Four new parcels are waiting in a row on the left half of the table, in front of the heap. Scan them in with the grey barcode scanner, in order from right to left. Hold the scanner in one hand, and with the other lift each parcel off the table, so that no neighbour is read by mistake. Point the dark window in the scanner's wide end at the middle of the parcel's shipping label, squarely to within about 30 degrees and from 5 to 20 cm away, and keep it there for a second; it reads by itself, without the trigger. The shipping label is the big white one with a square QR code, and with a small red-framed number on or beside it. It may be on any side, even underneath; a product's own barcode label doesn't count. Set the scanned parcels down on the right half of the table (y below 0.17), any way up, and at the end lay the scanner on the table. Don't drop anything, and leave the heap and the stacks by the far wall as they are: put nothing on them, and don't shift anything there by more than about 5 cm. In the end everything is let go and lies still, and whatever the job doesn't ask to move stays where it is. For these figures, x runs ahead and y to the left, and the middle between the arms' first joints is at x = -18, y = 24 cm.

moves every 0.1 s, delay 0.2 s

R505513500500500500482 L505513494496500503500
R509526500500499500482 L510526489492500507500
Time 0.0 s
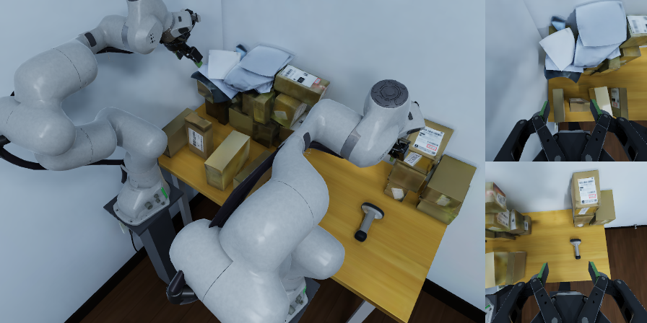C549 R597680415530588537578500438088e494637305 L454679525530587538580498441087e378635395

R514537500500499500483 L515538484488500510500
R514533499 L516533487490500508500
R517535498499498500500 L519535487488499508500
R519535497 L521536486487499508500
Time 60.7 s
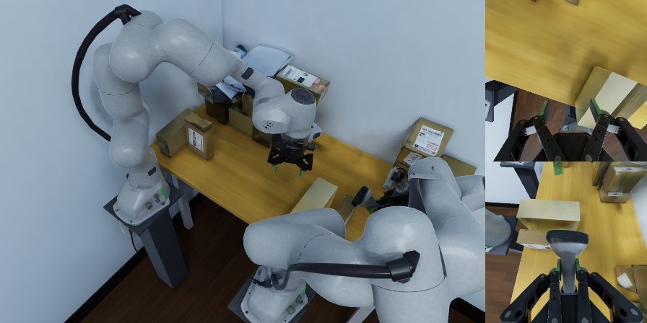C549 R607739406450579536553495585032e565634305 L538734440498600502598502481087e434612444

L455488523497486499489
L452488526497484499489
L458489521497487499500
L456488521497486499500
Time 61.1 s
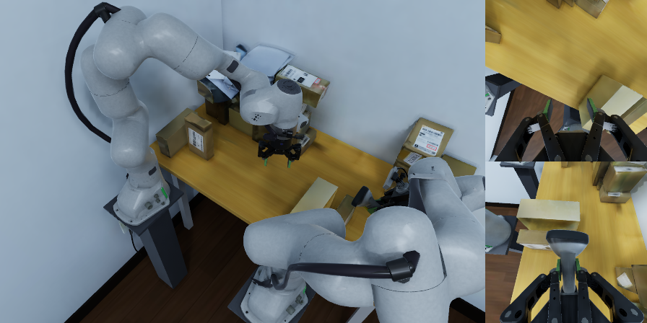C549 R607739406450579536553495585032e565634305 L530732446498600502600502492076e425610444

L454487521498485499500
L450487523498484499500
L456489518498487499500
L454488519497487499500
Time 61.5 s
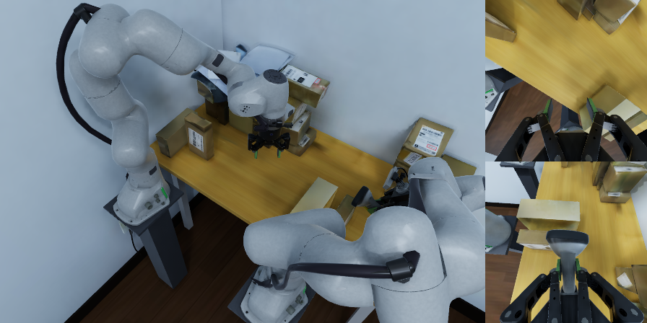C549 R607739406450579536553495585032e565634305 L521730455499600502600501506076e416609444

L453488520497486500500
L450488523497484500500
L457489517497487500500
L456489518497487499500
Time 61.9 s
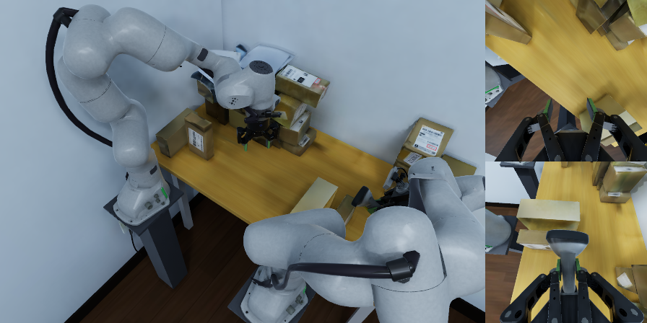C549 R607739406450579536553495585032e565634305 L510727464499600502598501521076e405609442

L455489518497486499500
L452489521498484499500
L458491516498487499500
L457490517498487499500
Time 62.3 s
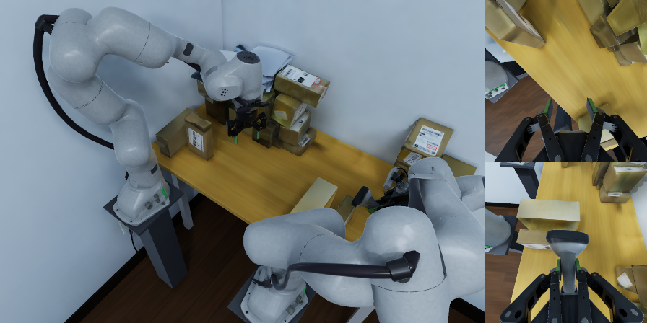C549 R607739406450579536553495585032e565634305 L501724472499600501594501534076e397611439

L456490518499486499500
L452490522499485499500
L459492518499488499500
L457494519500487499500
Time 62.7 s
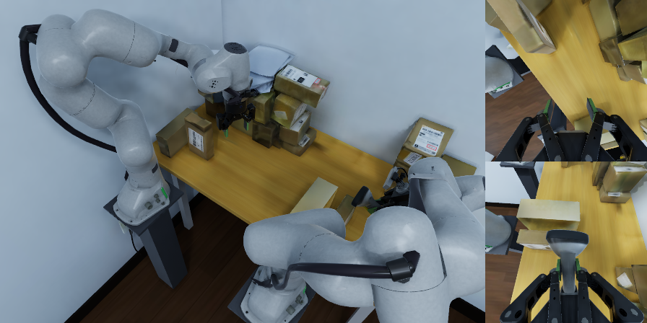C549 R607739406450579536553495585032e565634305 L492722479499600500588501547076e389613436

L455495520500487500500
L452496523500485500500
L459497517500488500500
L458499517500488499500
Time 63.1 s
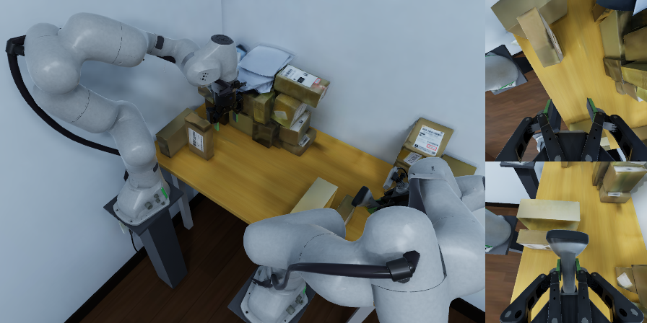C549 R607739406450579536553495585032e565634305 L484721485499600499582501557076e384615432

L457502517501487500500
L454504519501486500500
L459504515500488500500
L464506511500490499500
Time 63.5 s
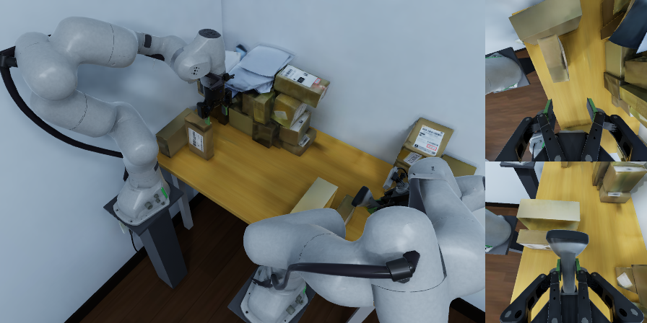C549 R607739406450579536553495585032e565634305 L472721494499600500573501569076e381617427

L469508508500491499500
L473509506500492500500
L476509504501493499500
L480508503501494499500
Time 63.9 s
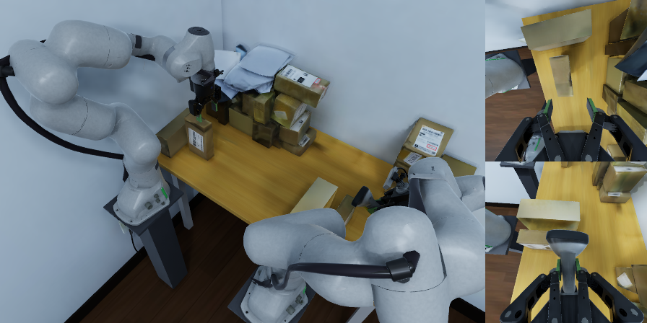C549 R607739406450579536553495585032e565634305 L465722499499600499566501575076e381618423

L483507502501495499500
L485506501501496499500
L487506501502496498500
L487506501502496498500
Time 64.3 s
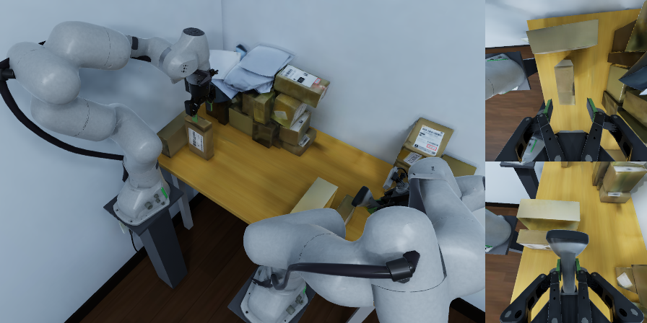C549 R607739406450579536553495585032e565634305 L461724501498600498562502579076e381618422

L487506501501497499500
L488505500501497499500
L491503499
L493503497
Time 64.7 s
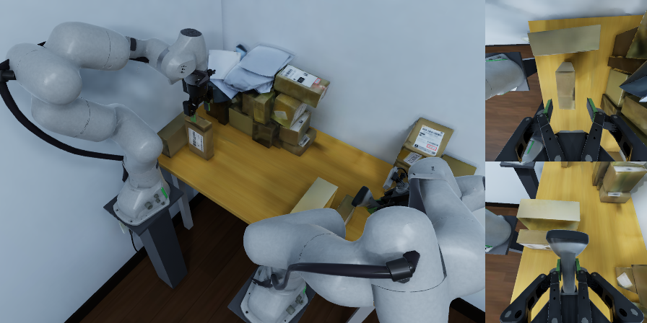C549 R607739406450579536553495585032e565634305 L458726503499600498559502581076e382618422

L494502496
L494502496
L494502496
L494502496
L494502496
L495502497
L496500497
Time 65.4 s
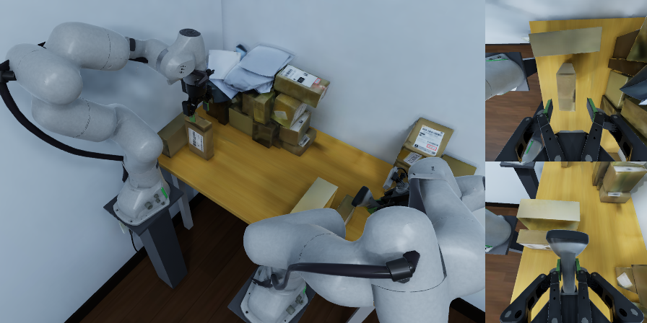C549 R607739406450579536553495585032e565634305 L457726503499600498558502582076e382618421

L498499498
L499498499
hold
hold
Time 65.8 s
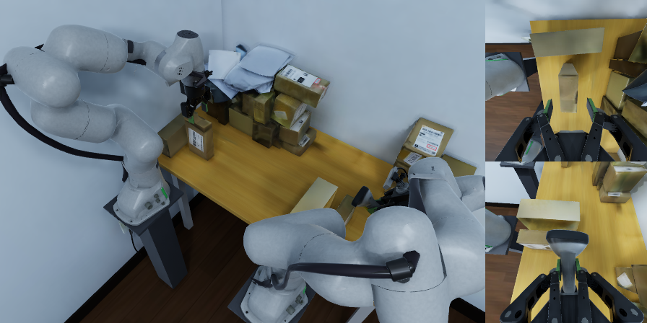C549 R607739406450579536553495585032e565634305 L456727502500600499557501582076e381619420

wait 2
L497508500501502500500
L495517501501504500500
L496526500500504500500
L497532500499503500500
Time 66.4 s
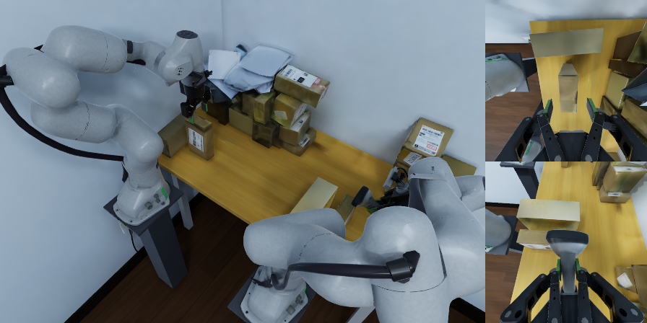C549 R607739406450579536553495585032e565634305 L456728503500600500558500582076e381619419

L498529500
L499526502498502501500
L500518503497502501500
L500513505497502502500
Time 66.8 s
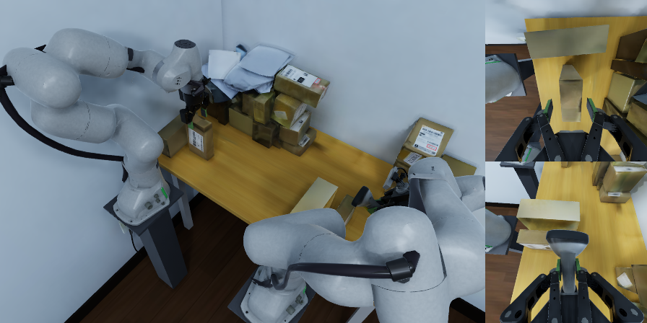C549 R607739406450579536553495585032e565634305 L455735502501600502558498581076e381619419

L500508505497502502500
L500506505497502502500
L501505505498502502460
L501505505498502502460
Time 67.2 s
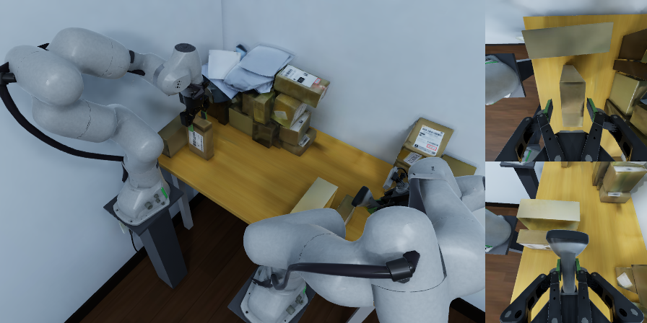C549 R607739406450579536553495585032e565634305 L455736501501600502558498581076e382618420

L501505505498502501460
L501505505497502501460
L500505505497502502460
L500505505497502502460
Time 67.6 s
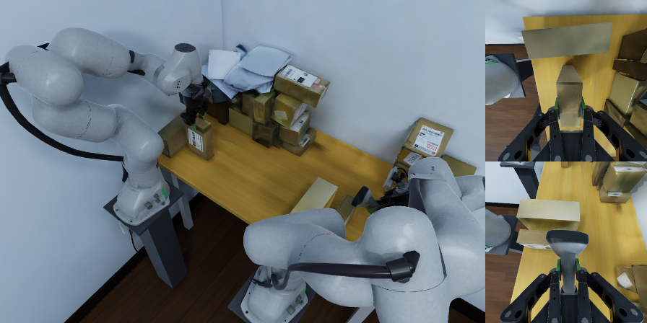C549 R607739406450579536553495585032e565634305 L455736502501600502558498581043e382618420

L500505505497502502460
L500505505497502502490
L500505505497502502490
L500505504497502502490
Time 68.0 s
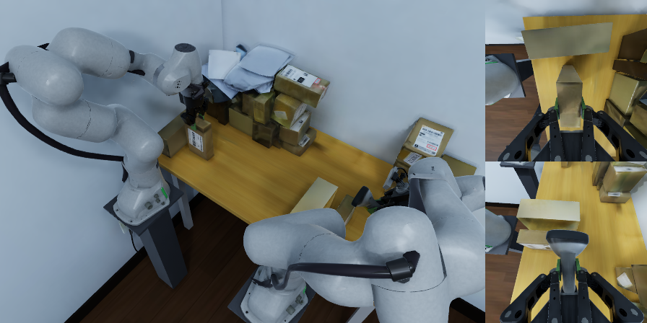C549 R607739406450579536553495585032e565634305 L455736502501600502559498581043e383618420

L500505504498501502490
R498484511496504496490 L503486500
R497468522492509492490 L506466496
R495470535489512490490 L515458487
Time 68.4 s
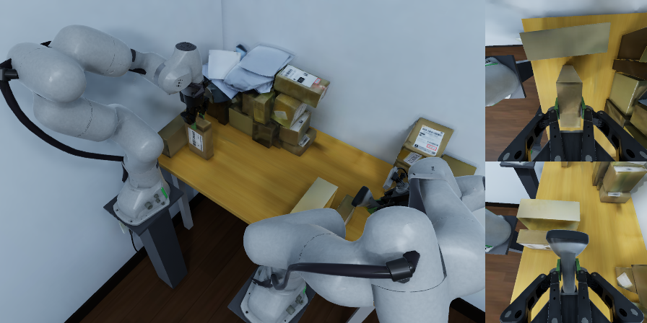C549 R608738406450579536552494585032e564633305 L455736503501600501560499580044e384617422

R492481542488513490490 L525454479
R491498544487513491490 L534456469
R494509531488510494490 L528467469
R496513532487510494490 L529473471499503498490
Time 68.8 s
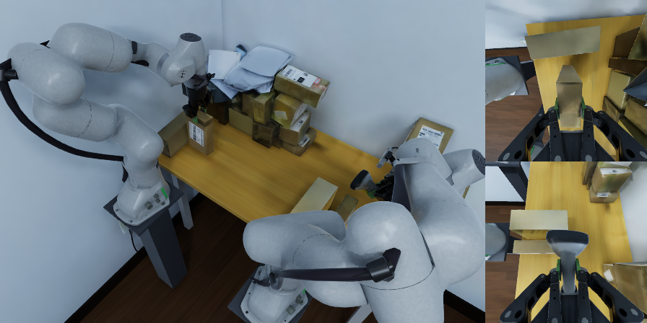C549 R606728417461585536560493580032e560630307 L459728503498600501561501579044e383618421

R498513535487510493490 L529477474498508498490
R499511543487512492490 L533477474498512498490
R499511534488509493490 L527481477497510498490
R501512521490506495490 L531480477497513499490
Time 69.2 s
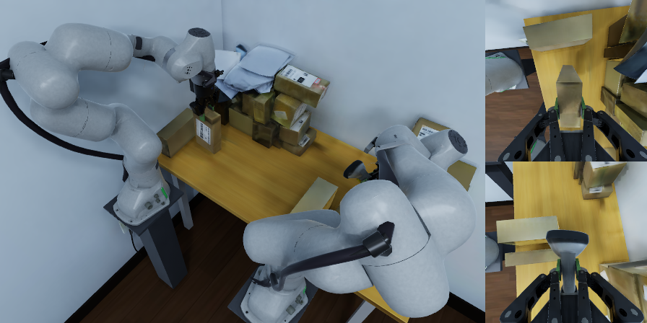C549 R603727429471590533567495574032e560624316 L468720498499600502567499575044e381618421

R504512508492504497490 L536479477496516500490
R508509502495504498490 L536480478496516500490
R508505502496503499490 L541479477496517501490
R507504502497503499490 L544479476496519502490
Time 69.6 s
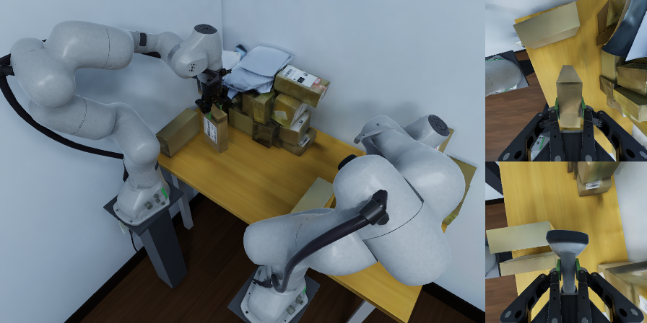C549 R602729433475593528569497572032e560620323 L476715494501600503577497564044e381618424

R507504502497503499490 L540482477496517502490
R507504502497503499490 L542481476496518502490
R507504502497503499490 L544481476495519502490
R507504502497503499490 L539482477495517501490
